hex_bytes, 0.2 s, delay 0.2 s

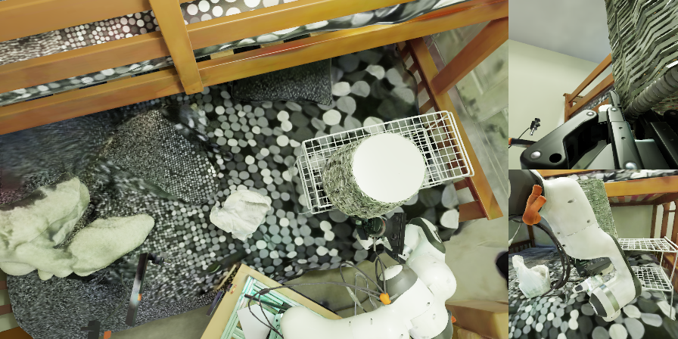R 340 1106 125, -65 -74 17, 21 4 98, 11. Camera 1506, 0 97 25, 100 0 0

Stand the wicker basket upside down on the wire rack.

7D68047CF800800800FFD
